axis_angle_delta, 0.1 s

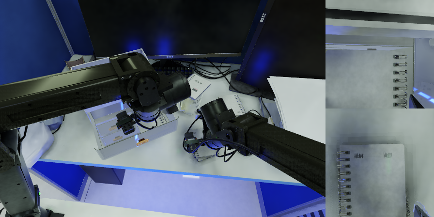R 276 -166 63, 39 11 -91, 27 -96 0, 87. L 275 23 173, 42 12 -90, 53 -84 13, 88. Camera -37 -57 616, 62 7 -78, 12 -99 0

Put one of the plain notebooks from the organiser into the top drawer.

right position: 0.0 0.0 0.0; rotation: -0.49 -0.74 0.47 0.1; gripper: 8.9
left position: 0.0 0.0 0.6; rotation: -0.81 -0.42 0.40 0.1; gripper: 8.9
